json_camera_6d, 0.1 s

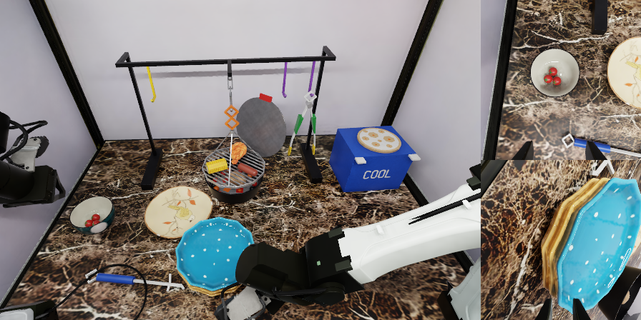R 17 255 589, -43 30 85, -54 -84 2, 18. L -407 74 581, 0 32 95, 99 -10 4, 43. Camera 659, -2 -76 -65
{"right": {"position": [0.017, 0.255, 0.589], "rotation": [-0.722, 0.449, -0.527, -0.540, -0.842, 0.022], "gripper": 0.018}, "left": {"position": [-0.407, 0.074, 0.581], "rotation": [-0.108, -0.941, 0.322, 0.994, -0.102, 0.037], "gripper": 0.043}}

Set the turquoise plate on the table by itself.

{"right": {"position": [0.017, 0.254, 0.589], "rotation": [-0.725, 0.452, -0.520, -0.540, -0.842, 0.021], "gripper": 0.018}, "left": {"position": [-0.413, 0.074, 0.584], "rotation": [-0.106, -0.937, 0.333, 0.994, -0.087, 0.070], "gripper": 0.043}}
